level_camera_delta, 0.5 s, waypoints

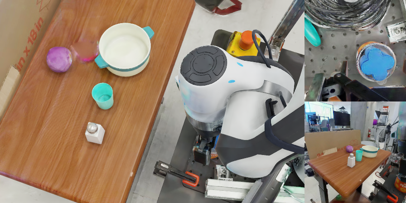R 139 843 220, 19 98 -7, -37 0 -93, 88. Camera 870, 0 94 34, 100 0 0

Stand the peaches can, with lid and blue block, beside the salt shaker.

R501524496499499499460
